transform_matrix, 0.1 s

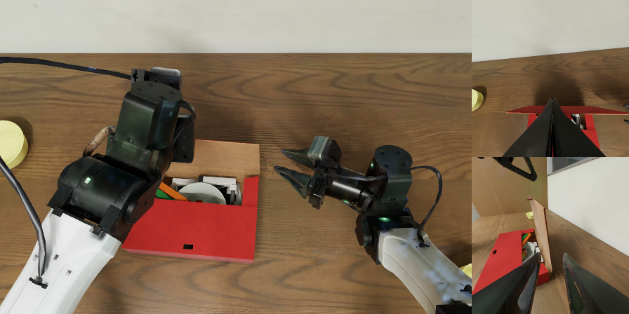R 397 -85 173, 43 89 -18, 90 -43 0, 33. L 430 111 280, 74 -3 -67, -7 -100 -3, 0. Camera 151 3 818, 37 0 -93, 1 -100 0
right matrix: 0.078 0.901 0.426 0.397 0.160 -0.433 0.887 -0.085 0.984 -0.001 -0.178 0.173; gripper: 0.033
left matrix: 0.667 -0.073 0.742 0.430 -0.074 -0.997 -0.031 0.111 0.742 -0.034 -0.670 0.280; gripper: 0.000

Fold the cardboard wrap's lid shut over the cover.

right gripper: 0.034
left matrix: 0.775 -0.075 0.628 0.447 -0.056 -0.997 -0.050 0.108 0.630 0.004 -0.777 0.283
